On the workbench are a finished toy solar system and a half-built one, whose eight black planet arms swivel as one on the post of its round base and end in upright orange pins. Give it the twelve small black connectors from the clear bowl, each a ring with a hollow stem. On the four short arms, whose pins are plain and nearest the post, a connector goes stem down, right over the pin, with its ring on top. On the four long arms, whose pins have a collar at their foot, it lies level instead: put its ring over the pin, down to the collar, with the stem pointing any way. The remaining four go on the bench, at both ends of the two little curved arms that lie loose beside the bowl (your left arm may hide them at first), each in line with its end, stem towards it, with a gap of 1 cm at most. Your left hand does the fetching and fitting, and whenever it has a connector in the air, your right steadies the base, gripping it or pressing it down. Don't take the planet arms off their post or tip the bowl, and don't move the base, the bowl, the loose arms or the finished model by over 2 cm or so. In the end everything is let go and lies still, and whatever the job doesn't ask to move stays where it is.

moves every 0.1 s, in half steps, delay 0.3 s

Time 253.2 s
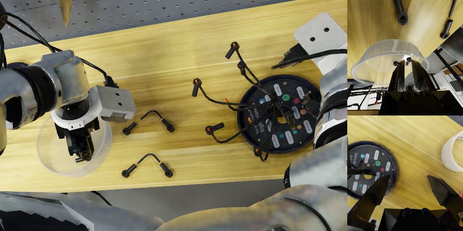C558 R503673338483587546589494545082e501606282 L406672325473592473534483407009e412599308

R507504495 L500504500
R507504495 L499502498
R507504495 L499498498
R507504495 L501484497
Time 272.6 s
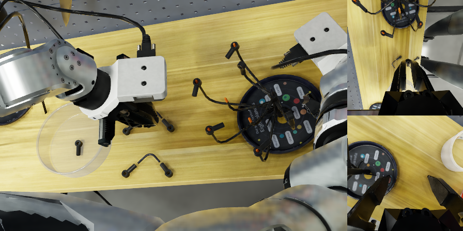C558 R503673338483587546589494545082e501606282 L446650324535593504503503400009e395595304

R507504495 L563466504512482453500
R507504495 L566466499509482452500
R507504495 L565466497509484452500
R507504495 L562466496512484453500
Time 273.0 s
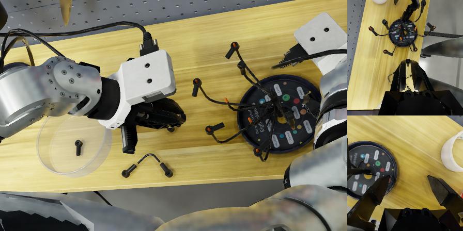C558 R503673338483587546589494545082e501606282 L455647323554583510514503401009e394601298

R507504495 L559468497513484455500
R509504495 L552470497512484459500
R507504495 L539474500509488469500
R507504495 L532480499509492473500
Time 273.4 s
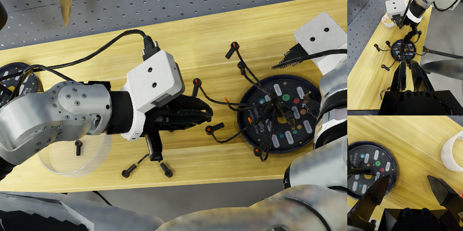C558 R503673338483587546589494545082e501606282 L467643321574563522527503404009e395608290

R509504495 L529482498508494476500
R507504495 L526486495505494479500
R507504495 L521488492503496484500
R507504495 L518494491501498487500
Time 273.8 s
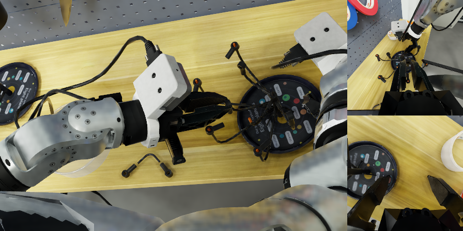C558 R503673338483587546589494545082e501606282 L472641322581550531534503406009e397611286

R507504495 L518498491501500487500
R507504495 L514502491500502489500
R507504495 L511502489499504492500
R507504495 L508500488498506494500
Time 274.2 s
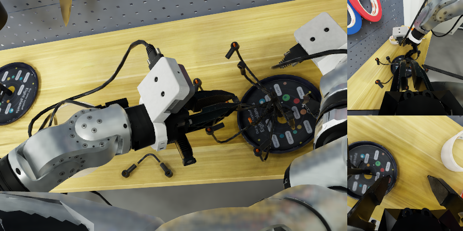C558 R503673338483587546589494545082e501606282 L474641322583544534536503407009e398612284

R507504495 L509500490498504494500
R507504495 L509496490498504494500
R509504495 L510492492
R509504495 L511490489498502494500
